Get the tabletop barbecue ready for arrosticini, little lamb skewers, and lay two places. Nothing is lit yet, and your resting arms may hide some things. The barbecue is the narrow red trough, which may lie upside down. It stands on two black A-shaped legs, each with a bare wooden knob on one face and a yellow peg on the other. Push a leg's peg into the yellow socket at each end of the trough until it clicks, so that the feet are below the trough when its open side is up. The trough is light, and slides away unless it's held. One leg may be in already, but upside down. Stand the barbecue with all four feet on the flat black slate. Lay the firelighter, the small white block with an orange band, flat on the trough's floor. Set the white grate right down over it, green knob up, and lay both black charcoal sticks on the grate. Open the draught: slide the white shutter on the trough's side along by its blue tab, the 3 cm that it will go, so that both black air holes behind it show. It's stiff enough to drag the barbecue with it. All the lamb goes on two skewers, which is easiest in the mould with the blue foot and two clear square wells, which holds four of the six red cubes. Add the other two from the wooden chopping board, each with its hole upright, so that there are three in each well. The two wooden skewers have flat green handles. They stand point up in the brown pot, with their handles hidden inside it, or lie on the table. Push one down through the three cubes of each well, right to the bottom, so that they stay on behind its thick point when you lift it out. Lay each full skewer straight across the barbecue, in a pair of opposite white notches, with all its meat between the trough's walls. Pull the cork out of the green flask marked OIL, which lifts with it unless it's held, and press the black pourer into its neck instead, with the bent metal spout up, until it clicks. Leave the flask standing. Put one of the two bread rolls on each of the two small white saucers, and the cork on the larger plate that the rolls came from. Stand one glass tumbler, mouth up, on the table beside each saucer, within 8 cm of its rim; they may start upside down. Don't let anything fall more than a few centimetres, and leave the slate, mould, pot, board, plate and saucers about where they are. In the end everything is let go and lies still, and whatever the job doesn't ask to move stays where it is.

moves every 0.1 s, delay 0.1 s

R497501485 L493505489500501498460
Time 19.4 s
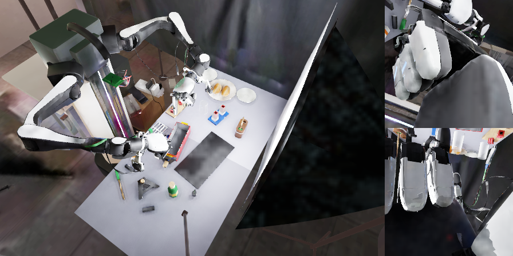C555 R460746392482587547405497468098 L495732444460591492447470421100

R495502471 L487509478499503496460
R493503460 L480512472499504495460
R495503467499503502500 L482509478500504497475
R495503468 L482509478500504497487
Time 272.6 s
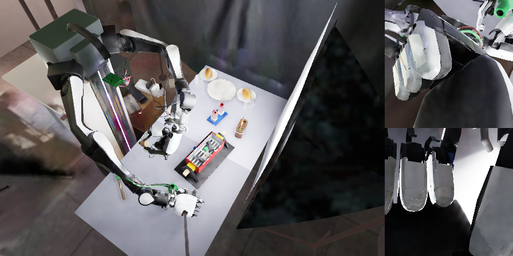C555 R503778350544551574414500551046 L456710379412479458512577437025

R505503507
R506504508
R505503507
R503501504
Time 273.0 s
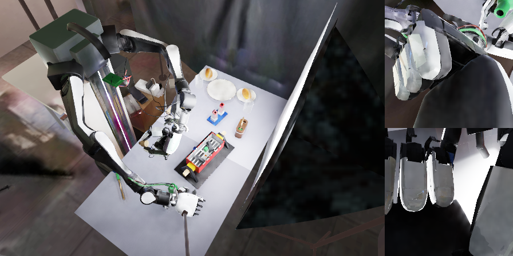C555 R505779352543551575413499550046 L456710379412479458512577437025

R502500502
hold
hold
hold
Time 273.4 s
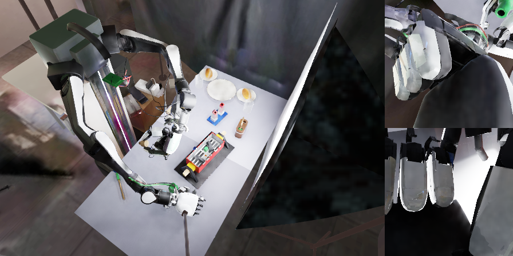C555 R505780352543551575413499550046 L456710379412479458512577437024

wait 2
R501499501500499500460
R500499501500499500460
R500499500500500499472
R500500500500500499484
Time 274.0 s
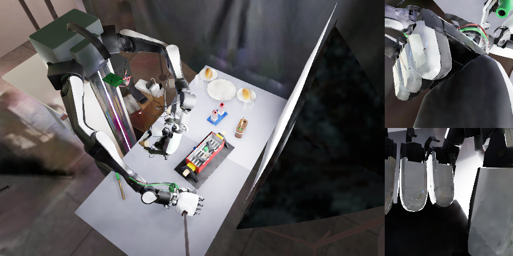C555 R505779352543551575413499550020 L456710379412479458512577437024

R499500500500500500484
R499500499500500500484
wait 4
R500486499
R499471499
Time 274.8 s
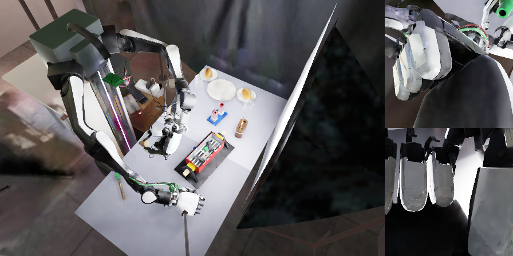C555 R505779353543550575413499550020 L456710379412479458512577437024

R501459496
R502452491499502498490
R489452490498503497490
R474451491499502497490
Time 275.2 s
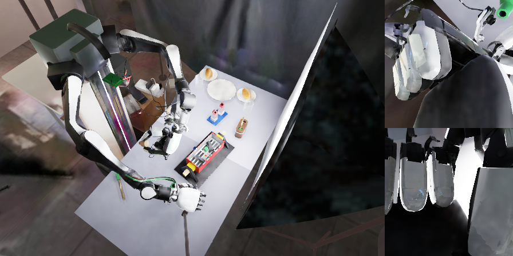C555 R506766353543550575413501550020 L456710379412479458512577437024

R460456497499502498490
R452460498498502498490
R455475503
R464489503500500501490
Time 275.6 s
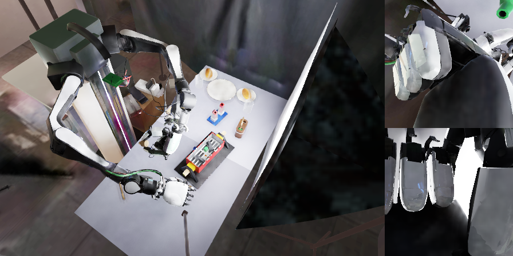C555 R495752354545550574414504551020 L456710379412479458512577437024

R472497503
R479501504
R485500504
R490503503500500501490
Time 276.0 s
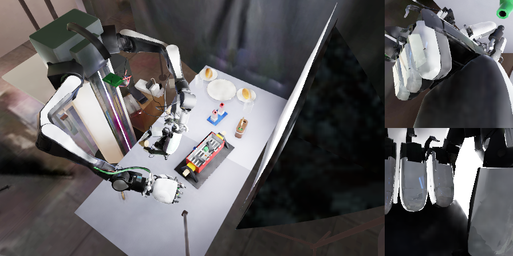C555 R484749356545550574414504550020 L456710379412479458512577437024

R493506501
R495507501500500501490
R495508503
R496508503500499501490
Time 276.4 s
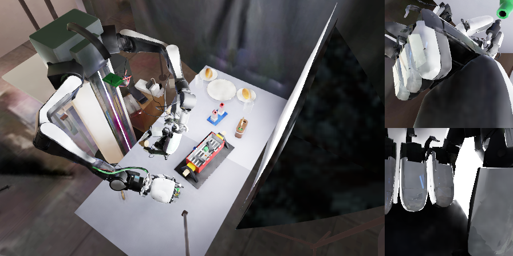C555 R482751356545550574414503551020 L456710379412479458512577437024

R496508504
R498505502
R499503501
hold
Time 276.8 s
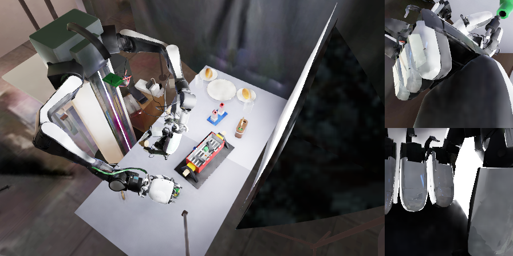C555 R481753356545551574414503550020 L456710379412479458512577437024

hold
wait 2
R501502499
R502502498
R504503499
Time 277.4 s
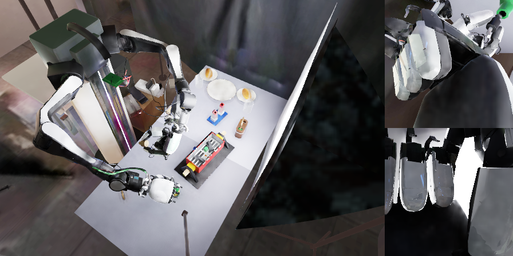C555 R481753357544551574413502550020 L456710379412479458512577437024

R504503499499501500490
R503505500
R501506501
R500507501
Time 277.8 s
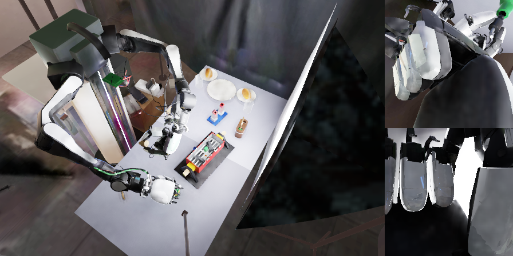C555 R482754356545551573414503551020 L456710379412479458512577437024

R500506500
R500504499
R500502499
hold
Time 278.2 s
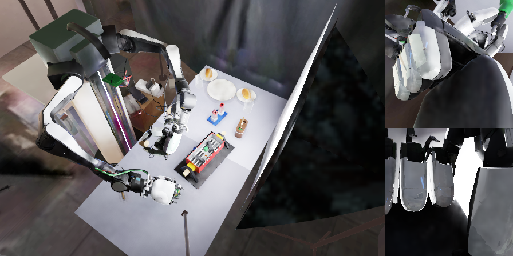C555 R482756357545551573414503551020 L456710379412479458512577437024

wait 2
R499504500
R499507500
R499509500
R500509501
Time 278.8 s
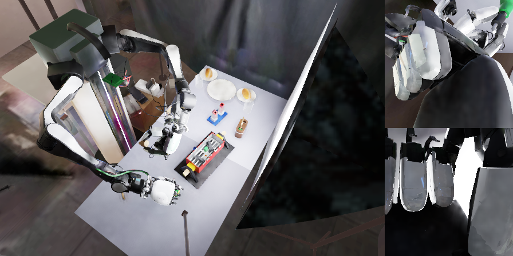C555 R482757356545551573414503551020 L456710379412479458512577437024

R500508501
R499510501
R499508500
R499505500
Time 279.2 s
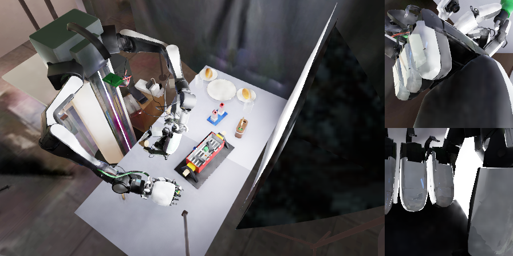C555 R482760357546550573414504551020 L456710379412479458512577437024

R499502499
R498502500
R498500500
R498498499
R498498498
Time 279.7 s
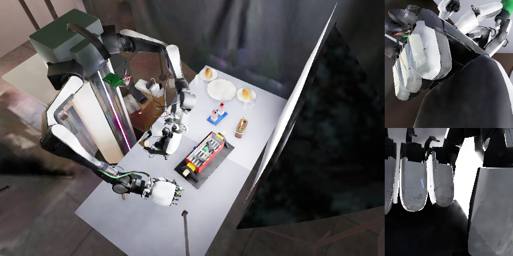C555 R482760357546550574414504551020 L456710379412479458512577437024

R499498499
hold
hold
hold
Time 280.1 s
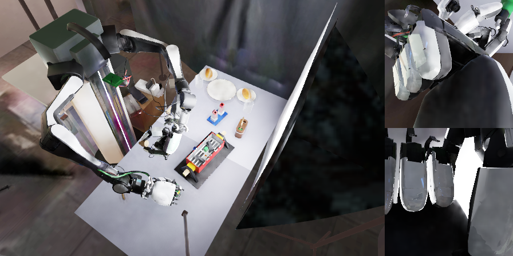C555 R482760357545551573414503551020 L456710379412479458512577437024

R499496499
R499493499
R499494499
R500496499
R501497499
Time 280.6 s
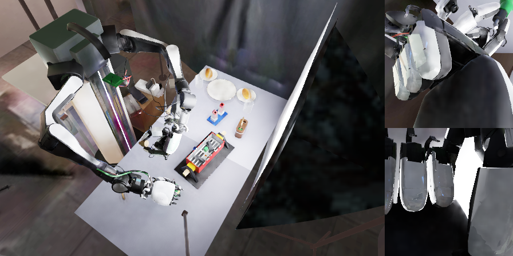C555 R481759357544552573414502550020 L456710379412479458512577437024

R501497499
R501497499
R501497499
R501498499
hold
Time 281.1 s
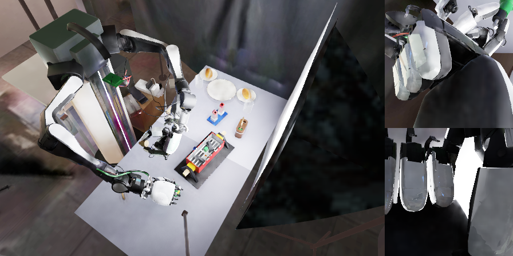C555 R481759357544552573414502550020 L456710379412479458512577437024

hold
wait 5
R500503501
R500506500
R500508501
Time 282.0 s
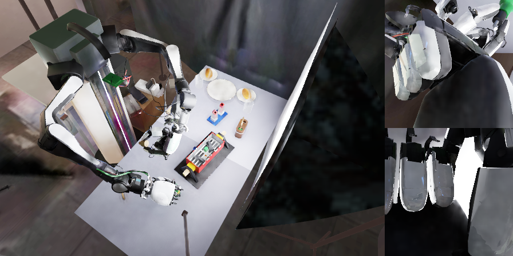C555 R482759356545552573414503551020 L456710379412479458512577437024

R500506501
R500504502
R499503501
R499504501
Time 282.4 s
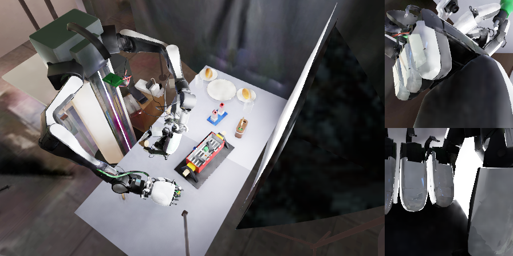C555 R482759356545551573414503551020 L456710379412479458512577437024

R500503501
R500502501
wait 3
R500501500500499500529 L509501511500500497490
R500500500500500500529 L518502523500499495490
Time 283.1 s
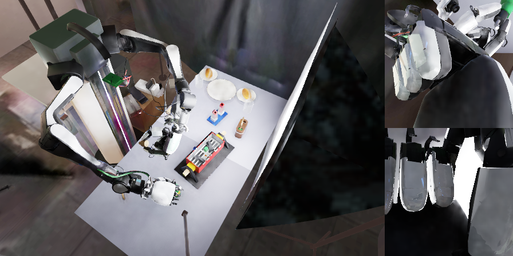C555 R482760356545551573414503551020 L457710379412479458513576437024

R499501499500500500521 L527503531499498494490
R500500500500500500514 L523503525499498496490
R499500499500500500510 L521503525499498496490
R500499500500500500507 L521504529500499495490
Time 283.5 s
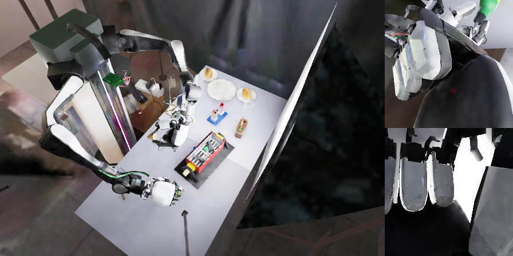C555 R482760356545551573414503551037 L465711388412485455519575437024

R500499500500500500506 L521502533499499494490
R500499500500500500505 L517501524499499496490
R495499491500500500505 L519503525499499496490
R490498483500500500505 L520504529499498495490
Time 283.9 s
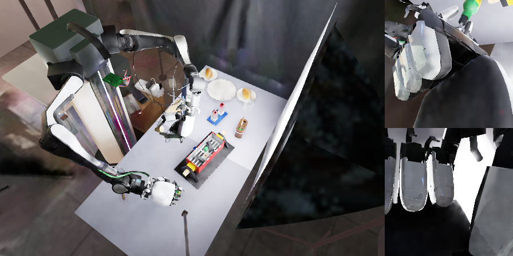C555 R482760357544551574414503550038 L471712398411490455524573436024

R487498476498500500505 L521502533499498494490
R490497479498501500505 L517502524500498496490
R489498482496499500505 L517502524500498496490
R486499485495497500505 L519503529499499495490
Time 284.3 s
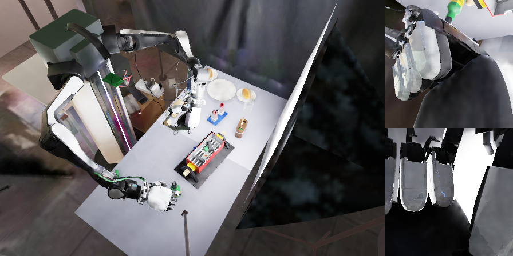C555 R478760351544551574413503550038 L479713408412496453530571436024

R482499484494496500505 L519502533499499494490
R487498487495498500505 L516502524499498496490
R485500495494496501505 L517503525499498496490
R481502503493492501505 L518504530499498495490
